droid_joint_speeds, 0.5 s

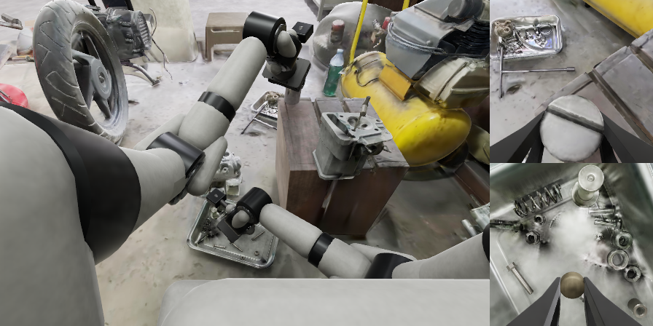R joints -4 1 -49 -85 4 63 1, 423 111 46, 25 29 -92, 75 -66 0, 19. L joints -39 -5 -22 -87 20 71 -6, 668 -67 394, 57 -43 -70, -60 -80 1, 43. Torso joints 0. Base. Camera 66 61 723, 68 1 -73, 1 -100 -1

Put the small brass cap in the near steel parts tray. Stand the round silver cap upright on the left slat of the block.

[0.07, -0.09, 0.07, 0.20, -0.21, -0.15, -0.08, 0.93, 0.00, -0.06, -0.03, 0.15, -0.05, -0.11, -0.02, 0.65, 0.000, 0.000, 0.000, 0.000]
